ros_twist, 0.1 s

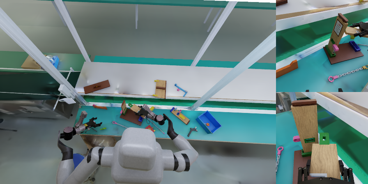R 407 20 138, 46 79 -39, 86 -51 -1, 64. L 268 364 164, 56 -55 -62, -58 -80 18, 69. Camera 12 8 1196, 49 1 -87, 6 -100 2

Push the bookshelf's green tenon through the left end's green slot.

right_twist: {linear: {x: -0.086, y: -0.022, z: -0.050}, angular: {x: -0.26, y: 0.09, z: 0.57}}
right_gripper: {position: 0.023}
left_twist: {linear: {x: 0.000, y: 0.000, z: 0.000}, angular: {x: 0.00, y: 0.00, z: 0.00}}
left_gripper: {position: 0.069}
